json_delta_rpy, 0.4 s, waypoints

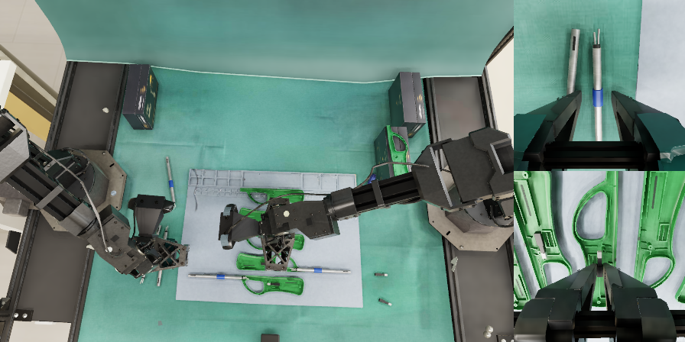R -94 -9 26, 1 -1 -100, 100 -2 1, 5. L -134 256 15, 18 0 -98, -3 -100 0, 28. Camera -236 27 890, 33 2 -94, 5 -100 0

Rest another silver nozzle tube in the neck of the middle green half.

{"right": {"position": {"x": -0.1, "y": -0.3, "z": -5.5}, "rotation": {"roll": 0.3, "pitch": 0.1, "yaw": 0.0}, "grip": 0.00}, "left": {"position": {"x": -0.1, "y": -0.2, "z": 0.3}, "rotation": {"roll": 0.0, "pitch": 0.1, "yaw": 0.3}, "grip": 0.00}}
